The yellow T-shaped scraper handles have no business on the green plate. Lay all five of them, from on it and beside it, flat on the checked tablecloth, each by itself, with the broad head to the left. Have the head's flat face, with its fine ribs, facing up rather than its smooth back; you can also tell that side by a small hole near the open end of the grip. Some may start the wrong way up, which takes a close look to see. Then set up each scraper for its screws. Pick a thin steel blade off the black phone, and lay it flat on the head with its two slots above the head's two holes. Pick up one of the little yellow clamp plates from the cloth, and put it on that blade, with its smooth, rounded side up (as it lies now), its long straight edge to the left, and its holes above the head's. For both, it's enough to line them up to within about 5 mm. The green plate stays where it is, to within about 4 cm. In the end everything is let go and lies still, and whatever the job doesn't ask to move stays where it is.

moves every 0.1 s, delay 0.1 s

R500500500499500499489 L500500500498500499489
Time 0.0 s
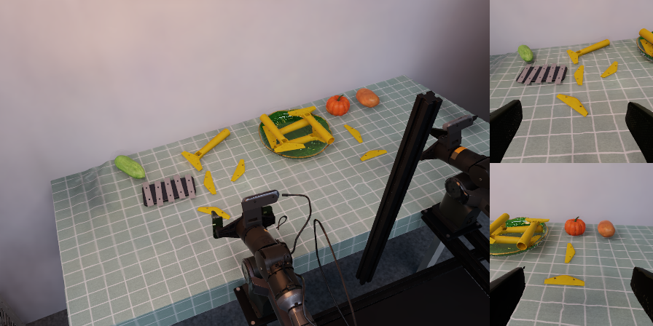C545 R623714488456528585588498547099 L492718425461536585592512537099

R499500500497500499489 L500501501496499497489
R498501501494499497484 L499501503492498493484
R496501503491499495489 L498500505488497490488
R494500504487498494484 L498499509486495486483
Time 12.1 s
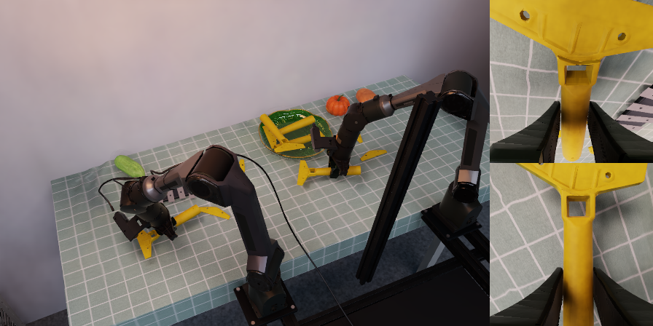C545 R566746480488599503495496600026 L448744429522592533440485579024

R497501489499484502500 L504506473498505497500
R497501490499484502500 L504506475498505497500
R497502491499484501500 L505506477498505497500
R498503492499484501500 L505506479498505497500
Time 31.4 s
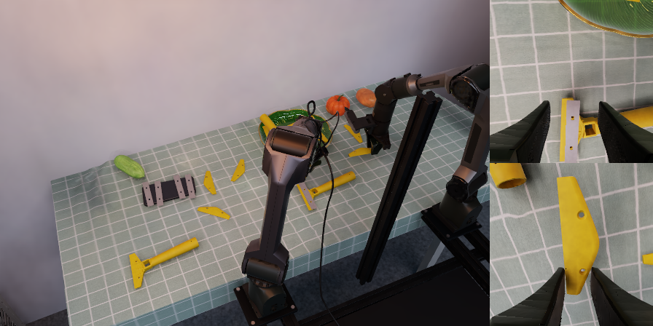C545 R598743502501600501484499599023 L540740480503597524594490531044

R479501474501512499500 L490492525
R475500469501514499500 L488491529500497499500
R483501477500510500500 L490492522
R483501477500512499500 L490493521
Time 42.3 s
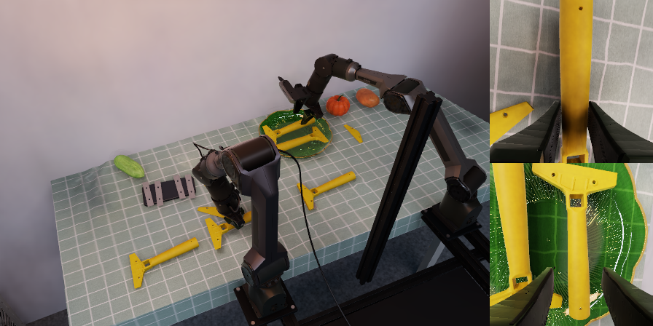C545 R545739538473596508455480587044 L495749437529596501549487414024

R498496499 L504499498
R498496499 L503499498
R499497499 L503499499
hold
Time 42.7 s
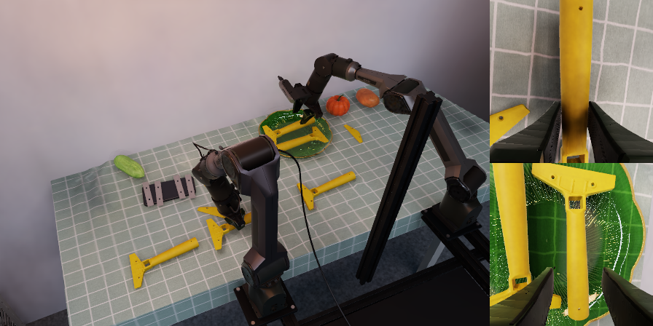C545 R544738538473596508454480587044 L495749436531595500547485413024

hold
hold
hold
hold
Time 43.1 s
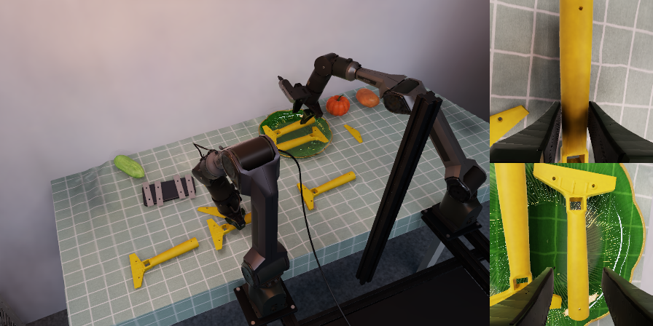C545 R544738538473596508454480587044 L496749436531595500547485413024

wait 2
R498504501501500500500 L500505501
R496508501502499501500 L501509503501500501500
R492518503 L500514503
R489528505503499501500 L499517503
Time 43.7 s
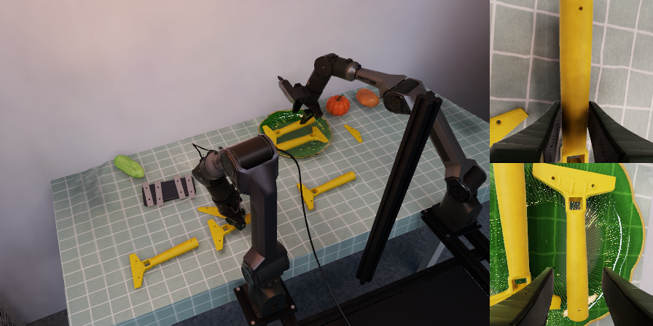C545 R544739539472596509454479586044 L496750437532595500547485413024

R489530504 L500515500
R490527503 L500511498
R494519502 L501507498
R496513503 L501505498
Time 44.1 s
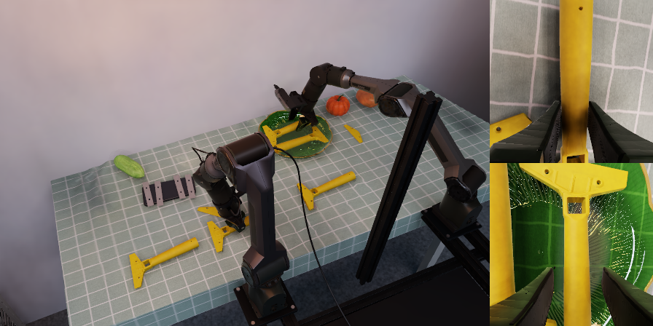C545 R541749539472596509453478586044 L496754438531595501548486413024

R496507503 L500504497
R497505503 L500504497
R497503503 L500504497500500501517
R497501503 L500504497500500501517
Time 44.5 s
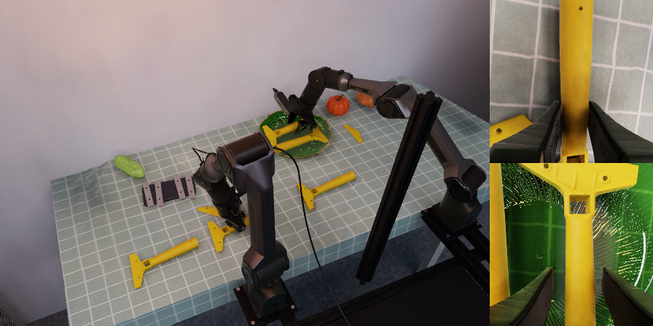C545 R541751539472596509453479586044 L496754438531595502548486413030

R497500503502500502495 L500503497500500500509
R498500503502500502495
R498500502501500501492 L499497499
R499500501500500500492 L499493499
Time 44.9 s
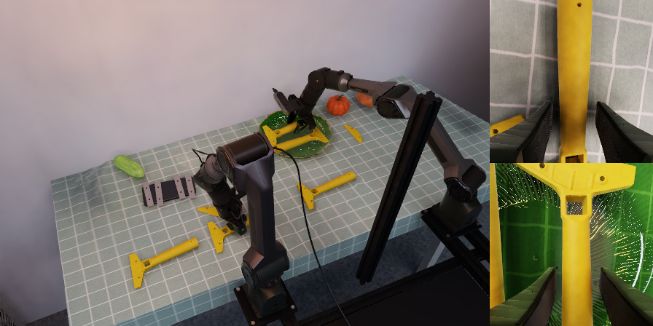C545 R540751540471595510453477585037 L496755438531595502547486413039

R500500500500500500492 L495486500499497500500
R500500500500500500492 L490478501499495501500
R501501500500500500492 L476476506500491502495
R501501500500500500492 L464477510501489502495
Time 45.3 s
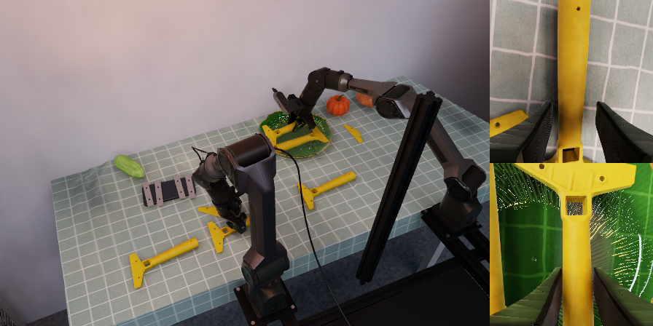C545 R540751540471595510453477585027 L495752438531595502550485415038

R500501499500500500492 L468482509501491502500
R500494499500500500495 L466486509500490502492
R500487500500500500495 L463489509499489502495
R501488500500500500506 L471491506499491501500
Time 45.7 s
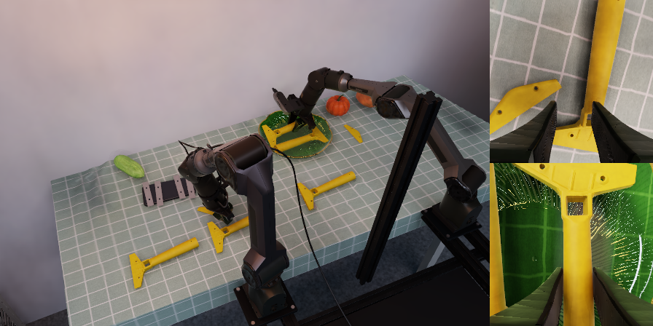C545 R540751540471595510453477585026 L484747441528596506560488421030

R499474496 L473492506499492501500
R496462493500500500500 L473493506499491501500
R496458492 L473493506499491501500
R492463482500500500500 L474494505499491502500
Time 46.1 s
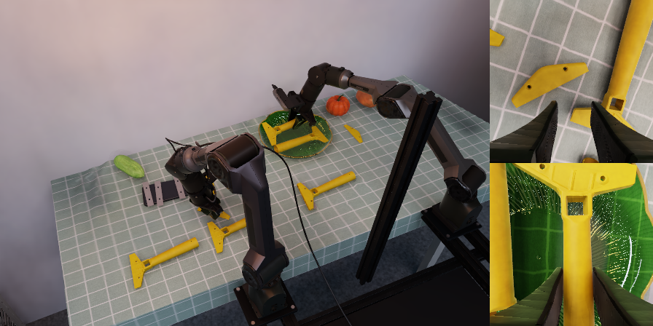C545 R539743538471595508453478585026 L475746444526596509569488429029

R490471472 L475494504499491502500
R487477465499500499500 L474494505499491502500
R492485473 L480494503500493501500
R492491473 L482495503500493501500
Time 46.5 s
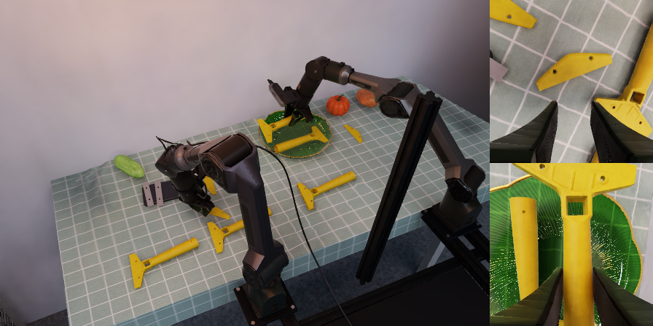C545 R534735528470595507452479585026 L468745446524597511576489435029

R491495469499501498500 L481495503499492501500
R489496465 L478494504499491501500
R490495475 L483494503500493501500
R488495474501501500500 L482495502500493502500
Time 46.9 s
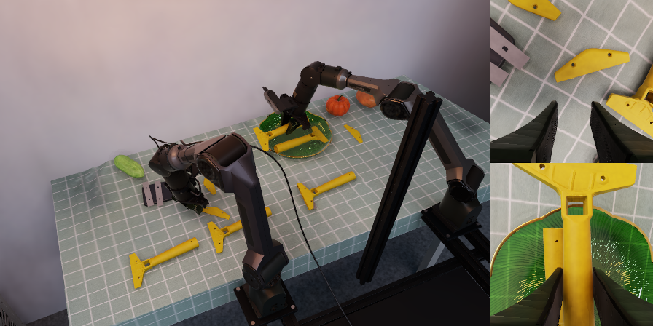C545 R531736516473596505451482585026 L463745447522597513581489442029

R487497471 L481495503499491502500
R488498472500502500500 L479495504499490502500
R487500469 L477495504500489502500
R485501466500501500500 L476495504500488503500
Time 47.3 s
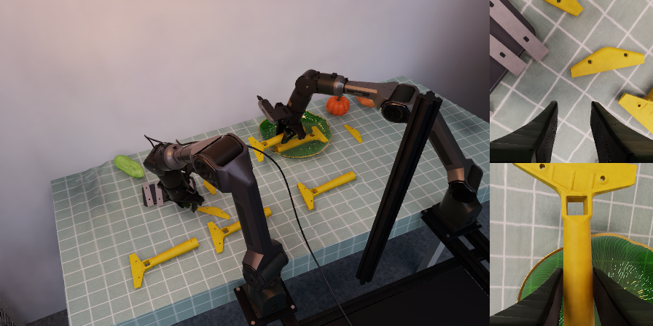C545 R527737506474596503452484586026 L459745448520597514586489450029

R489500476 L480495503500490503500
R489500476500501500500 L479495504500489503500
R488502474 L476495505500488504500
R488504474500501500500 L474495506500485504500
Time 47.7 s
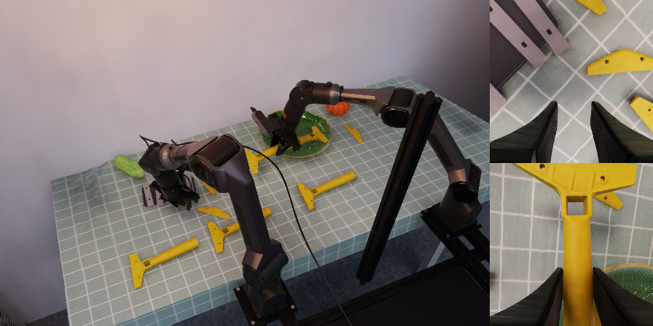C545 R523738497474597502451485586026 L456745449518597515590489459029

R488506473 L473495506500484504500
R488506475499500500500 L475496505500484504500
R490509478 L476496504501485505500
R491509481499501499500 L477496504501485505500
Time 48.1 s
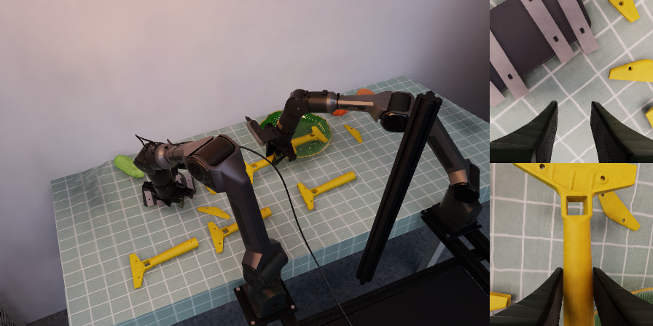C545 R519740487475597501451487586026 L450746451514598517596491474029

R491508483499501499500 L477496504500485505500
R492508485499501499500 L478496504500484505500
R492506486 L478495504500484505500
R492506487499501500500 L479495504501484505500
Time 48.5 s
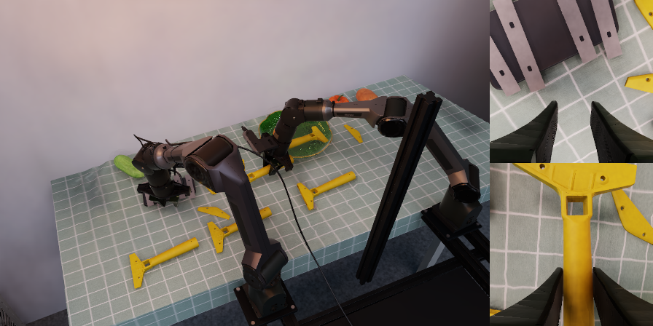C545 R517744480476597498451490587026 L446746452508598518599493492029

R492505489 L480495505501484505500
R494503494 L484495504501489504500
R494502495 L485495503501490504500
R494502496 L486496503501490504500
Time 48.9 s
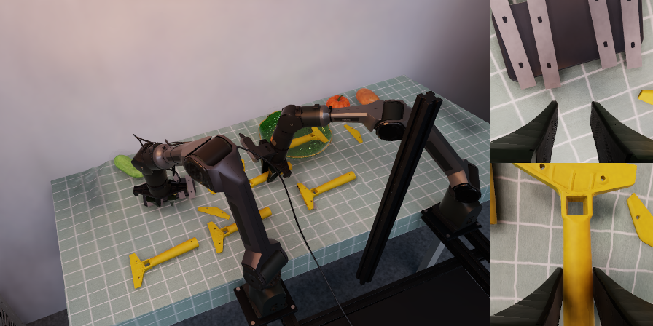C545 R516746476477597498451491587026 L443747453504598518600495506029

R494502497 L487496504501491504500
R495504497 L488496504500491504500
R495505497 L489497503500491504500
R496504498 L489496503500492504500
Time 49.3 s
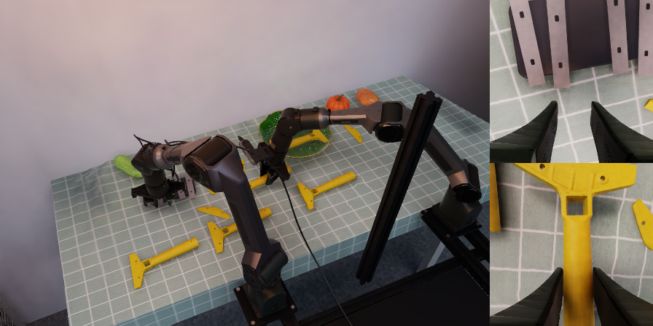C545 R515747475477597497451491587026 L441747453501598518599496516029

R497505499 L491496504501494504500
R498506500 L492496503501495504500
R499505501 L493496502501497503500
R499504502 L495497501
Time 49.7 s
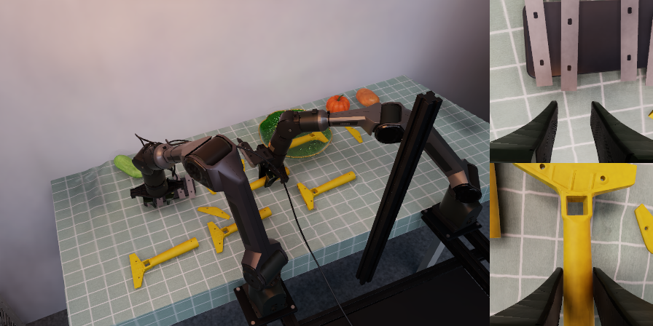C545 R514748474476597497452490587026 L439747453497598518597498522029

R499502502 L496497501
R499501502 L496496500
R499500502 L497497501
R499500502 L497497501
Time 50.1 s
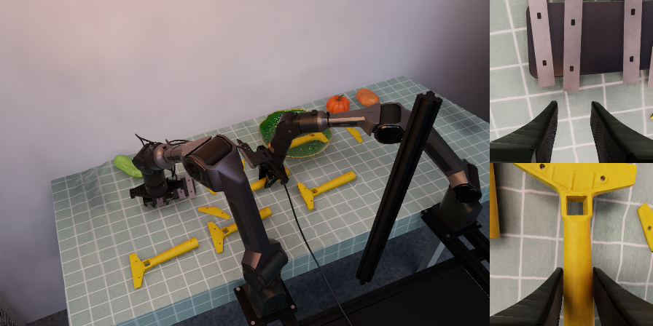C545 R514749473476597497452491587026 L439747453497598518597499523029

R499500502 L498497501
L498497501
L499497501
L499498501
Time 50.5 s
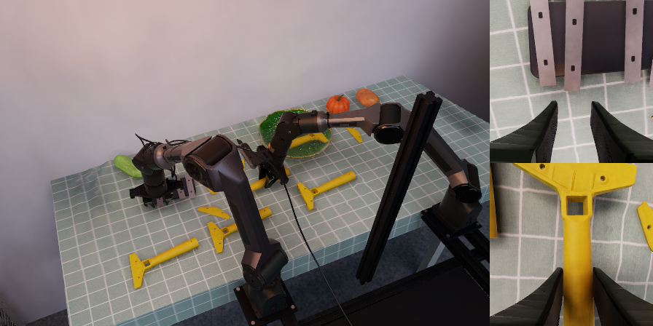C545 R514749474476597498452490587026 L439747453496598518597499523029

L499498501
L499498501
L499498501
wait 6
R501505501499501500500 L500504501
R501509502499502501500 L501508502500501500500
R502514502 L501516504501501501500
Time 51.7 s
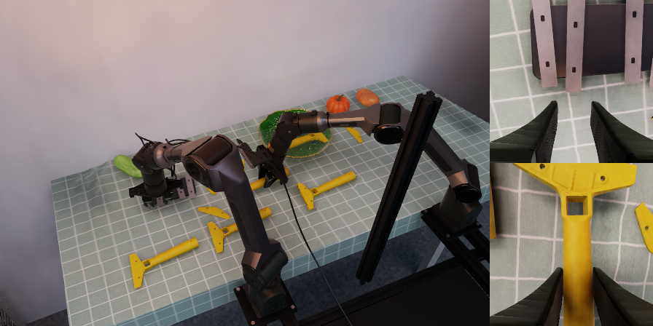C545 R513749474475597499452489587026 L438747454495598519597500523029

R503518501 L501524505
R504516500 L503526503
R504513499 L505524501
R503508499 L505518500
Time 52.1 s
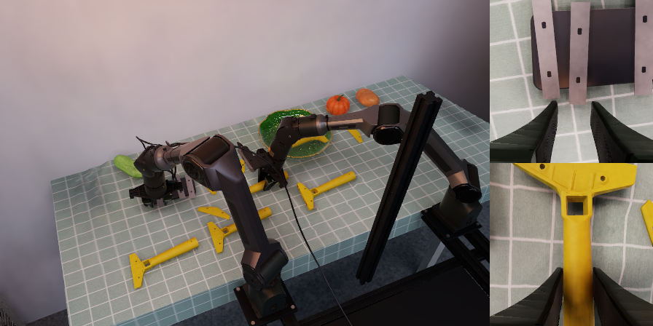C545 R514753474475597499453488587026 L437752456493598520597503523029

R503505499 L505513499
R503504499 L506511498
R503504499 L506509498
R503504499499501500515 L506509498
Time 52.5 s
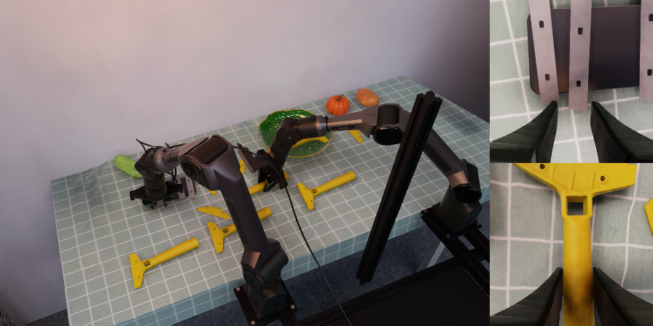C545 R514754474475597499453488587026 L436753456492598520597503523029

R503503499499501500515 L506509498
R502501499499501500509 L506509498499501497495
L505508498499501498495
R502493500 L504505498500500499492
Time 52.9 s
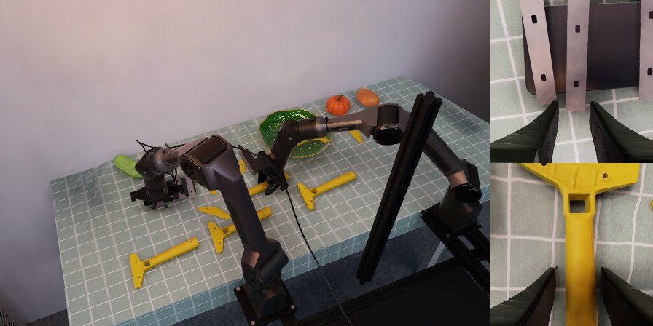C545 R514755474475597499453489588040 L437754456494598520598502522026

R503487501 L502503499500500499492
R506474505499500500506 L501501500500500500492
R510464510498500500506 L500499500500500500492
R510468511 L499499500500500500493
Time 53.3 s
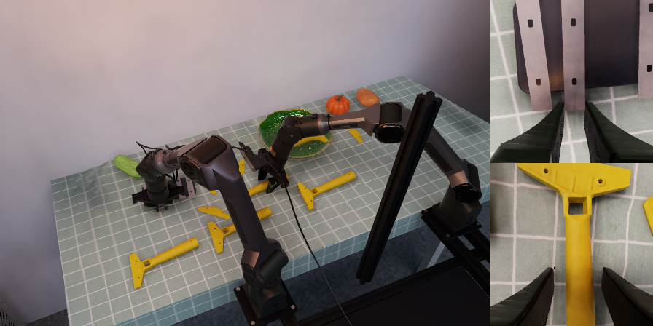C545 R516750475475597498454490588046 L438755455495598520598501522017

R514471518 L499494500500500500495
R518473524499499501500 L499490500500500500495
R522475527 L499486500500500500506
R526481531 L500482486
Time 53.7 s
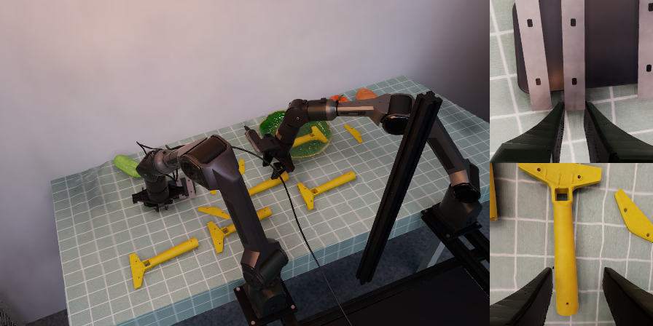C545 R520740482472596497455490589046 L439755455496598519598500522017

R528485532498499499500 L500479472500499500500
R526489528 L501482465
R524492526 L502487459
R523494525498498499500 L504490457500499498500
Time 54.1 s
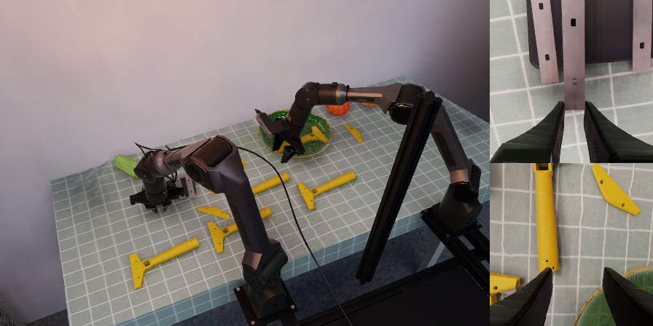C545 R527736492472596495455491589046 L439749447495598520597501522017

R522495523498498499500 L504490457
R523495524497498500500 L505491456
R523496525 L505491456500499498500
R519497519 L505493465
